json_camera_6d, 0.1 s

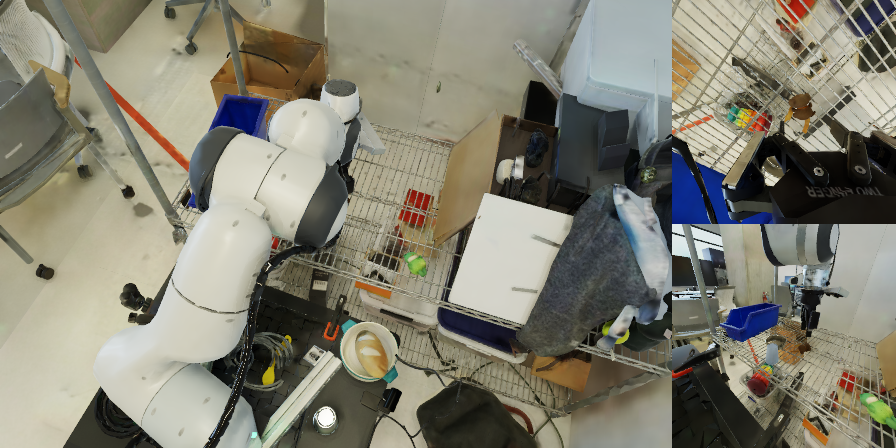R 5 -108 1273, -1 52 86, 41 78 -47, 69. Camera 1096, 0 -51 -86
{"arm": {"position": [0.005, -0.108, 1.273], "rotation": [0.912, -0.347, 0.217, 0.409, 0.782, -0.470], "gripper": 0.069}}

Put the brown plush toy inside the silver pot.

{"arm": {"position": [0.006, -0.097, 1.290], "rotation": [0.913, -0.346, 0.216, 0.408, 0.782, -0.471], "gripper": 0.070}}
